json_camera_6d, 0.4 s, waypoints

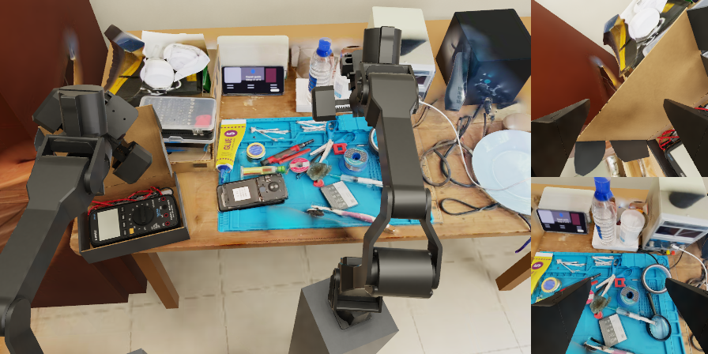R 177 -144 869, 1 -11 99, 100 -7 -2, 86. L -294 -88 787, -25 -38 89, 71 56 44, 86. Camera 859, 0 -54 -84
{"right": {"position": [0.177, -0.144, 0.869], "rotation": [-0.077, -0.991, -0.113, 0.997, -0.075, -0.018], "gripper": 0.086}, "left": {"position": [-0.294, -0.088, 0.787], "rotation": [0.663, -0.738, -0.126, 0.705, 0.559, 0.436], "gripper": 0.086}}

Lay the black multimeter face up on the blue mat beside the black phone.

{"right": {"position": [0.177, -0.144, 0.869], "rotation": [-0.076, -0.991, -0.113, 0.997, -0.074, -0.018], "gripper": 0.086}, "left": {"position": [-0.290, -0.071, 0.781], "rotation": [0.347, -0.918, -0.194, 0.912, 0.282, 0.298], "gripper": 0.086}}
